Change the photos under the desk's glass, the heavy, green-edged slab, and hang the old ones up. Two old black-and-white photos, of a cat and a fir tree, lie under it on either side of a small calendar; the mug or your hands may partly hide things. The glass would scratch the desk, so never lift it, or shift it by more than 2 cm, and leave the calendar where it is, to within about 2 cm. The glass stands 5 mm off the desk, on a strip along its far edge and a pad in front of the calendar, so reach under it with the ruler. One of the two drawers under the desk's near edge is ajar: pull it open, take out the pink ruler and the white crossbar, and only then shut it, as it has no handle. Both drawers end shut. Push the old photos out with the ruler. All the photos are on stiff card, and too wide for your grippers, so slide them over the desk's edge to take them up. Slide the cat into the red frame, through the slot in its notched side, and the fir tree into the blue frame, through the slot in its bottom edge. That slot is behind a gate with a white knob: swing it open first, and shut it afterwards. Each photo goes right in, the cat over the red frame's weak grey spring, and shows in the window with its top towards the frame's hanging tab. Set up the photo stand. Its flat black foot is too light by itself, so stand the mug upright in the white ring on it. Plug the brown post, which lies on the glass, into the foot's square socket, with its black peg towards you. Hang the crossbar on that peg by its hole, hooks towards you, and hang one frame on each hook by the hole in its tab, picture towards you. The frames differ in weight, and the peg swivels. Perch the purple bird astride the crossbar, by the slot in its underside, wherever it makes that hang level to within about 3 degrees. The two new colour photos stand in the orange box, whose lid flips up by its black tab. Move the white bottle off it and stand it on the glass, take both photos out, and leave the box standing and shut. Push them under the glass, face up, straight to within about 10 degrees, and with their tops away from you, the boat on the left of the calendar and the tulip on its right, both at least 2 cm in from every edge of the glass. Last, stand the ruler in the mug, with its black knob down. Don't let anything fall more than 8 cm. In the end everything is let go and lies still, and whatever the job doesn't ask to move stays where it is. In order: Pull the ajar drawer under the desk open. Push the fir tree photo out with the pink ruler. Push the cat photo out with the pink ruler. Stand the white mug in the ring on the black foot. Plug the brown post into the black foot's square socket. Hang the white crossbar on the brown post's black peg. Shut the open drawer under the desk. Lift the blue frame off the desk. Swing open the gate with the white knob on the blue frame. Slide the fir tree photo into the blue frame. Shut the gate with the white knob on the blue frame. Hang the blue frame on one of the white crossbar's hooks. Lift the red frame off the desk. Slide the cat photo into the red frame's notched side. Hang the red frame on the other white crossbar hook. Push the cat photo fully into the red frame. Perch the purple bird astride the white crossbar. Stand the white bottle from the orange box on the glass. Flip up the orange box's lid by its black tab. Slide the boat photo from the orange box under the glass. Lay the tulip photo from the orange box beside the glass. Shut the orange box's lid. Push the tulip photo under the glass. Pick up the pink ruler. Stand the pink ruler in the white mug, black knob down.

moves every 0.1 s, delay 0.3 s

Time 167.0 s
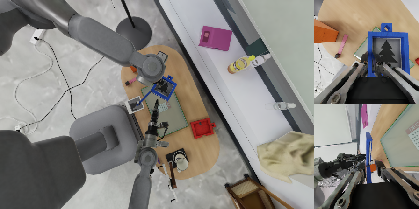C587 R499659264512536592496593464029e476601109 L499668292506599512588500453014e415571320

R488489494495490485500
R489490493495490485500e505491493
R488490493495490485500e504491493
R489490494495491485500
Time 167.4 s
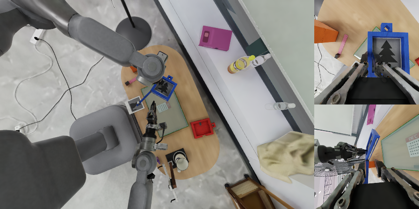C587 R496656261508541591523588458029e480596105 L499668292506599512588500453014e415571320

R489489494495491485500
R488489494495490485500
R488490493495490485500
R488490493495491485500
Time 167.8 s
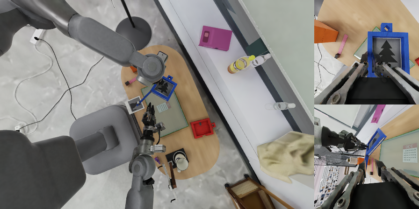C587 R492653258506546589548576457029e483592103 L499668292506599512588500453014e415571320

R488490493495491485500
R487489494495490485500
R488489494495490485500
R488489494495490484500
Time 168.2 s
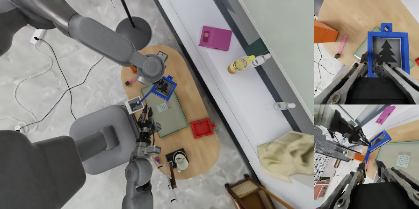C587 R488649255505551586570560460029e486588102 L499668292506599512588500453014e415571320

R488490493495490484500
R488490493495490485500
R488490493495491485500e503495499
R488489494495491485500e503496500
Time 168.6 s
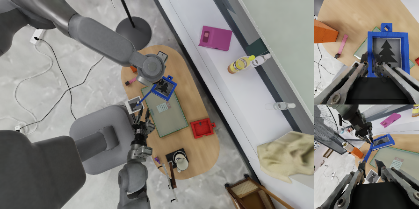C587 R483646253506556583587538468029e489584101 L499668292506599512588500453014e415571320

R486494501497494492500
R488498507500497497500
R489501508
R492502506
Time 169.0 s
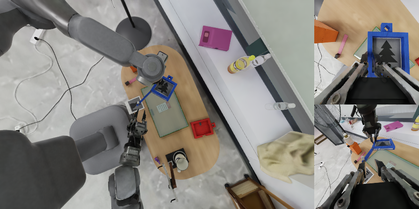C587 R479643250508560579596517477029e491582101 L499668292506599512588500453014e415571320

R492502505
R493503504499500499500
R493503504e505501509
R492502505e506499509
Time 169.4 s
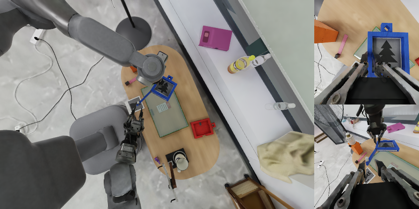C587 R476642253508560580597515479029e491584104 L499668292506599512588500453014e415571320

R495501503
R498500501
hold
hold
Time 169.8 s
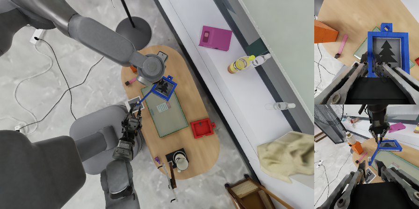C587 R474643255509560579597514479029e493585107 L499668292506599512588500453014e415571320

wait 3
R502504505500499500500
R504508509
R504509510
R502506507
R500505506
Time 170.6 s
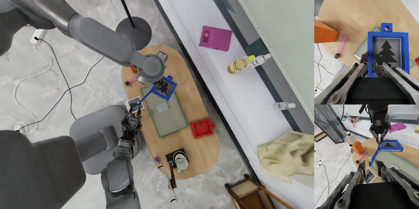C587 R474644256508560579597514479029e493586109 L499668292506599512588500453014e415571320

R500504506e505499507
R499505506e506498508
R501505506
R501505506
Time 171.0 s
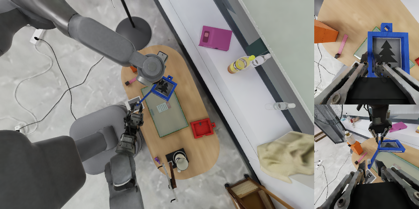C587 R475647259508560579597514479029e494587112 L499668292506599512588500453014e415571320

R500503504
R499502502
hold
hold
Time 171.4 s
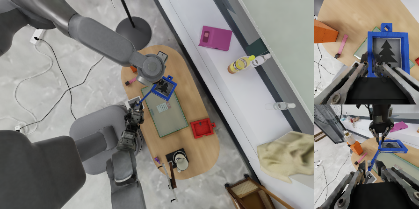C587 R475648261508560579597514480029e495587114 L499668292506599512588500453014e415571320

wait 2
R499500500500499500479
R499500500500499500479
R501500500500499500484
R501500499500500500495
